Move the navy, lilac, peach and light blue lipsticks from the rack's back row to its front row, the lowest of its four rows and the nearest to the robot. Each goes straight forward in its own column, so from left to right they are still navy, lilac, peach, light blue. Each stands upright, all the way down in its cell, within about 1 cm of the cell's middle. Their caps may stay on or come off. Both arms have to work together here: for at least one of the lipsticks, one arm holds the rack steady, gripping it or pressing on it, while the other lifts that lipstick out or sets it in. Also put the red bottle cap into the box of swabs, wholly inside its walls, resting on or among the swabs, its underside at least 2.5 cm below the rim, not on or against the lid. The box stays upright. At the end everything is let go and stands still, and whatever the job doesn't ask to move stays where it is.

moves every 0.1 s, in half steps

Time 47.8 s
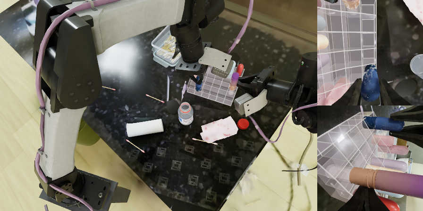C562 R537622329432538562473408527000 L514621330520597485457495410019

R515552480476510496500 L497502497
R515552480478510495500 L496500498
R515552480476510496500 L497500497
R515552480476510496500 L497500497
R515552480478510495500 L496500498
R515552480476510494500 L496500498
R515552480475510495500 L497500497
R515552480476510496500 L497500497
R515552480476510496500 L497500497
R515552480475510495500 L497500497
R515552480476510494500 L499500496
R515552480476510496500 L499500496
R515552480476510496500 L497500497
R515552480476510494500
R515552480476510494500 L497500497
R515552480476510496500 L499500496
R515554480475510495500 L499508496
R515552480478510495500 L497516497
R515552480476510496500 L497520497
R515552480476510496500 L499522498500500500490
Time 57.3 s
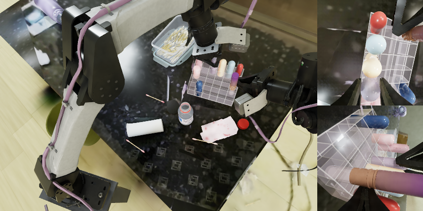C562 R537622329432538562473408527000 L526616341532595492477500403020

R515552480476510496500 L501478502
R515552480475510495500 L500478500
R515552480475510495500 L500478500503500500490
R515552480475510495500 L500484500
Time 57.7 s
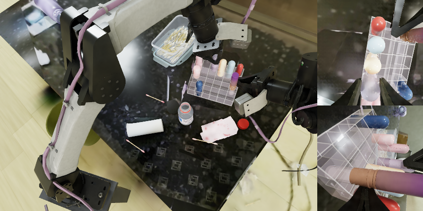C562 R537622329432538562473408527000 L526613341532594493477500403020

R515552480478510495500 L499484498504500499490
R515552480476510496500 L499482498
R515552480475510495500 L497478497506500498490
R515552480476510496500 L497470497507500496490
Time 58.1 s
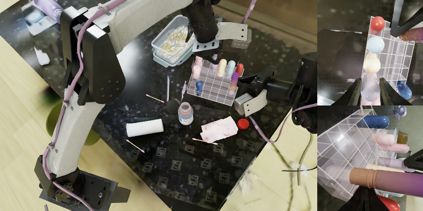C562 R537622329432538562473408527000 L526613341532594492477500403020

R515552480476510496500 L497464497510500497490
R515552480475510495500 L499448498512500495490
R515552480478510495500 L499442498513500494490
R515552480478510495500 L499446498510500494490
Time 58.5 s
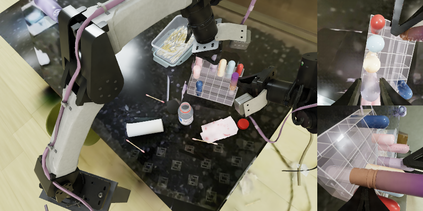C562 R537622329432538562473408527000 L526613341532594493477501403020

R515552480475510495500 L497452500509500495490
R515552480476510496500 L497460500509500495490
R515552480476510496500 L499462498507500496490
R515552480475510495500 L500462497507500496490
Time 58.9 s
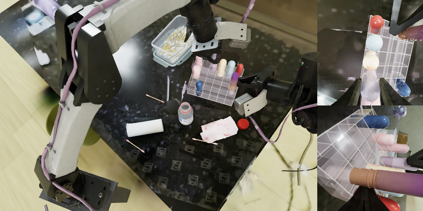C562 R537622329432538562473408527000 L525611341533594494477502403020

R515552480476510496500 L500464500507500496490
R515552480476510496500 L500472503506500498490
R515552480478508495500 L500486503
R515552480478510495500
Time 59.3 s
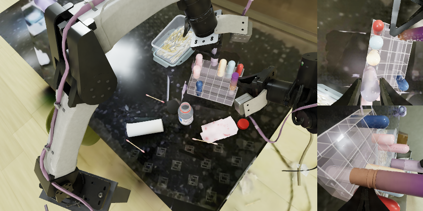C562 R537622329432538562473408527000 L525607342534594497478505403020

R515552480475510495500
R515552480476510496500 L502504499
R515552480478510495500 L502506499
R515552480475510495500 L502506499
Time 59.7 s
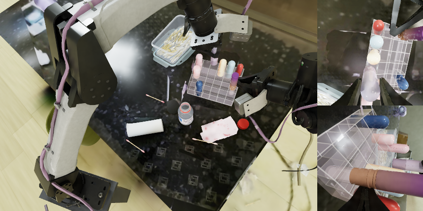C562 R537622329432538562473408527000 L525606342534594498478506403019

R515552480476510496500 L502508499
R515552480478510495500 L502508499
R515552480478510495500 L502508499
R515552480478510495500 L502508499
R515552480475510495500 L502508499
R515552480475510495500 L502508499
R515552480476508496500 L502506499
R515552480478508495500 L502506499
R515552480476510496500 L502506499
R515552480475510495500 L502506499
R515552480475510495500 L500506500
R515552480476510496500 L502506499
R515552480475508495500 L497502490498504501490
R515552480476508494500 L490498479498508501490
R515552480475510495500 L481506456493516504490
R515552480475510495500 L473506439490522506490
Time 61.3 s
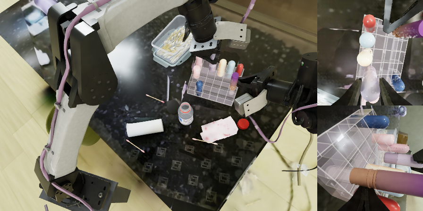C562 R537622329432538563473408527000 L524610339531595494474502403019

R515552480476510496500 L478486448493520501490
R515552480475508495500 L478494448491518502490
R515552480478510495500 L480496454493518501490
R515552480476510496500 L481490459494516500490
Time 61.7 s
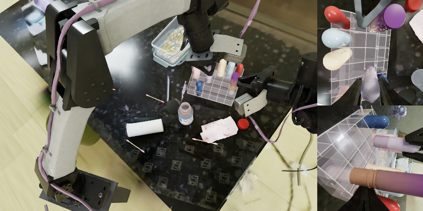C562 R537622329432538563473408527000 L521615332526596486467495406019

R515552480476510496500 L486480468500514497490
R515552480475510495500 L488476473502512496490
R515552480475508495500 L490474479500510494490
R515552480476508496500 L494476487502508493490
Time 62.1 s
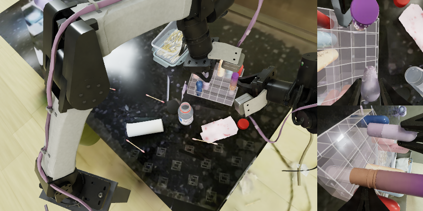C562 R537622329432538563473408527000 L519616328523596483462493408019

R515552480476510496500 L495480488502506493490
R515552480475510495500 L495484488502504493490
R515552480476508496500 L494490487500504494490
R515552480476508496500 L494490487
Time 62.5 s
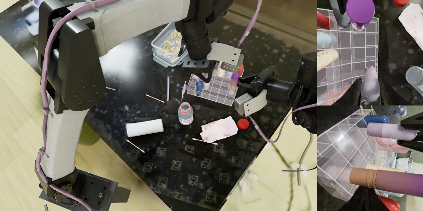C562 R537622329432538563473408527000 L519616328525596484461495408019

R515552480475508495500 L495490488
R515552480475508495500 L495488488
R515552480476510496500 L495488488
R515552480476508496500 L495488488
R515552480476510496500 L495488488
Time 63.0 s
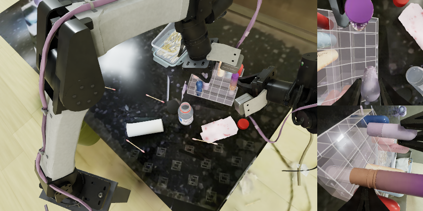C562 R537622329432538563473408527000 L519616328525596484461495408019

R515552480475510495500 L495490488
R515552480476508494500 L497488490
R515552480476508496500 L499488496
R515552480476510496500 L500486500
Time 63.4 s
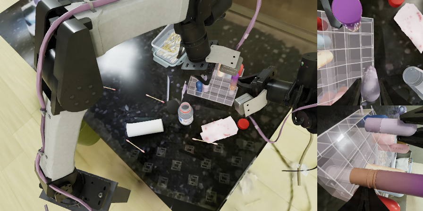C562 R537622329432538563473408527000 L519616326525595483460494409019

R515552480478508495500 L500486500
R515552480475508495500 L500490500
R515552480475510495500 L498496501
R515552480476510496500
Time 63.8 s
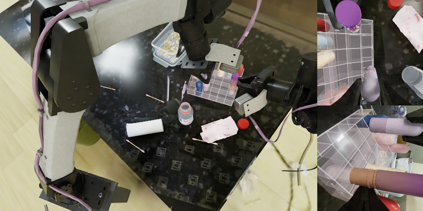C562 R537622329432538563473408527000 L518615326526595483460495409019

R515552480476508496500
R515552480478508495500
R515552480475508495500 L505506503
R515552480475510495500 L510512502502500499490
R515552480476510496500 L512516505503500497490
R515552480478508495500 L515520508
R515552480475508495500 L514524507505500496490
R515552480475508495500 L512526508
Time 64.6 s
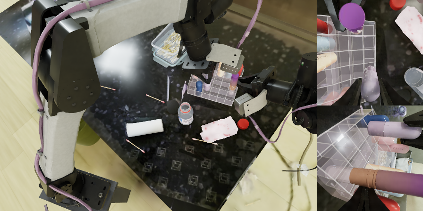C562 R537622329432538563473408527000 L519616327527595484459496409019

R515552480476508496500 L508528504
R515552480476508496500 L508522504
R515552480475510495500 L505524503502500499490
R515552480475508495500 L504522502
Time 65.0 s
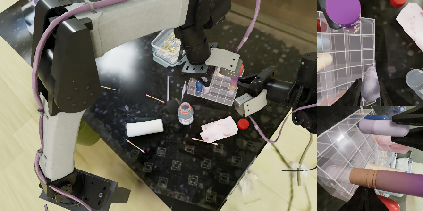C562 R537622329432538563473408527000 L519619326527595484459496409019

R515552480476508496500 L504518502500498500490
R515552480476510496500 L503520500
R515552480476510496500 L503520500
R515552480475508495500 L502522499
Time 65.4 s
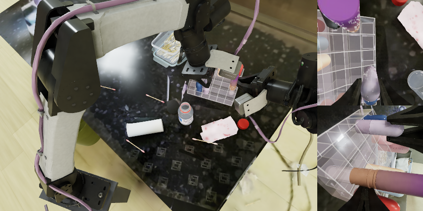C562 R537622329432538563473408527000 L519620326527595484459496409019

R515552480476510494500 L503522500
R515552480475508495500 L503522500
R515552480476508496500 L503520500
R515552480478510495500 L504520502500500500490
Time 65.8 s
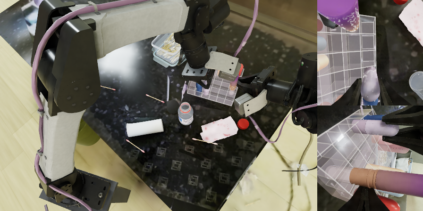C562 R537622329432538563473408527000 L519622326527595484459496409019

R515552480475510495500 L507520505502500499490
R515552480475508495500 L508522506503498497490
R515552480476508496500 L511524507
R515552480476508496500 L511524507505498496490
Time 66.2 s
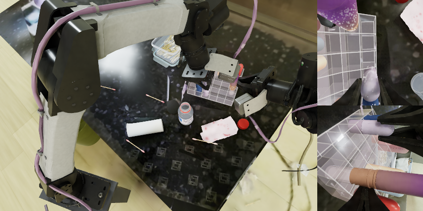C562 R537622329432538563473408527000 L519623326528595484459497409019

R515552480476508496500 L509520508
R515552480475510495500 L507522505
R515552480475508495500 L507516505
R515552480475508495500 L505514506502498499490
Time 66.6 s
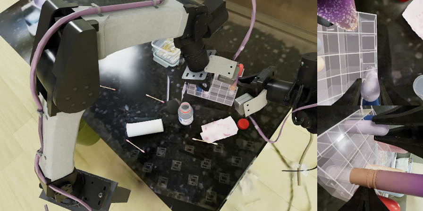C562 R537622329432538563473408527000 L519625326528595485459497409019

R515552480476508496500 L505514506
R515552480476510496500 L507514505
R515552480478508495500 L507514505
R515552480475508495500 L507514505
R515552480476508496500 L504514505
R515552480476508496500 L503514503
R515552480476508496500 L503514503
R515552480475510495500 L503514503
R515552480478508495500 L503514503
R515552480476508496500 L504506505
R515552480475510495500 L504498505
R515552480475508495500 L507490505
R515552480476508496500 L507488505
R515552480478508495500 L505490506
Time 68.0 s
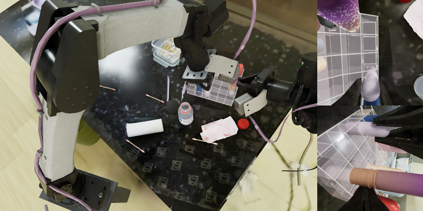C562 R537622329432538563473408527000 L520625326529595485460498408019

R515552480476508496500 L504492505
R515552480476508496500 L504492505
R515552480476508496500 L504492505
R515552480476508496500 L504492505
